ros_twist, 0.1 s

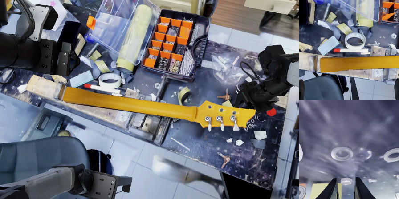R 335 -143 14, -23 38 -90, -85 -53 -1, 20. L 278 350 314, 45 -2 -89, -2 -100 1, 98. Camera 70 40 721, 32 16 -93, 20 -97 -10

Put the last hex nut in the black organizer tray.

right_twist: {linear: {x: -0.005, y: -0.001, z: 0.000}, angular: {x: 0.04, y: 0.02, z: -0.01}}
right_gripper: {position: 0.002}
left_twist: {linear: {x: 0.000, y: 0.000, z: 0.000}, angular: {x: 0.00, y: 0.00, z: 0.00}}
left_gripper: {position: 0.098}
